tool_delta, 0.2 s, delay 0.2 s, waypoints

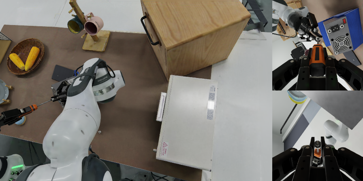R -526 713 262, -98 5 -21, 20 60 -78, 14. L -603 651 191, 65 52 55, -60 80 -6, 26. Camera 924, -17 92 35, 98 18 0

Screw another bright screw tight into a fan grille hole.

R497500502499500500518 L498501502500499500474
